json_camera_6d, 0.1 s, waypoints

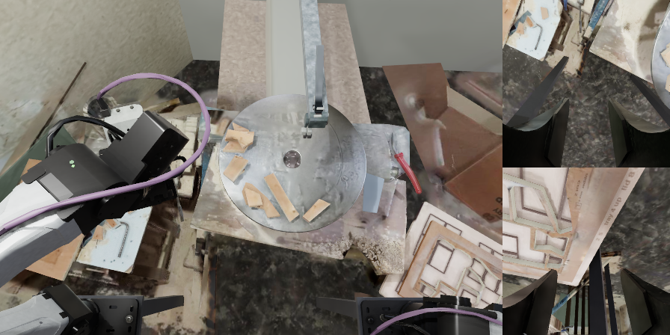R 596 412 907, 3 32 95, -23 92 -31, 70. L -174 35 620, -12 -14 98, 97 -24 9, 44. Camera 738, 0 -32 -95
{"right": {"position": [0.596, 0.412, 0.907], "rotation": [0.972, 0.210, -0.100, -0.231, 0.922, -0.309], "gripper": 0.070}, "left": {"position": [-0.174, 0.035, 0.620], "rotation": [-0.229, -0.960, -0.161, 0.966, -0.245, 0.086], "gripper": 0.044}}

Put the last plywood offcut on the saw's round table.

{"right": {"position": [0.596, 0.412, 0.907], "rotation": [0.972, 0.214, -0.101, -0.235, 0.920, -0.315], "gripper": 0.071}, "left": {"position": [-0.180, 0.042, 0.614], "rotation": [-0.221, -0.964, -0.146, 0.967, -0.236, 0.093], "gripper": 0.044}}
